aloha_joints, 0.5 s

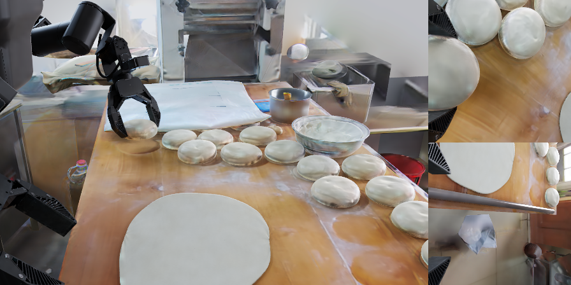R joints 41 -8 -60 -148 -7 60 59, 246 -471 162, 71 10 -70, 14 -99 0, 108. L joints 38 39 -1 -155 -16 70 -49, 228 212 41, 30 -36 -89, -76 -65 0, 96. Camera 389 -865 487, 3 92 -40, 100 -3 0
[0.670, 0.676, -0.012, -2.703, -0.285, 1.228, -0.847, 0.88, 0.723, -0.145, -1.046, -2.587, -0.130, 1.054, 1.033, 1.00]

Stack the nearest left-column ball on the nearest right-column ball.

[0.427, 0.704, -0.160, -2.660, -0.278, 1.371, -0.864, 0.84, 0.723, -0.145, -1.047, -2.588, -0.131, 1.053, 1.032, 1.00]
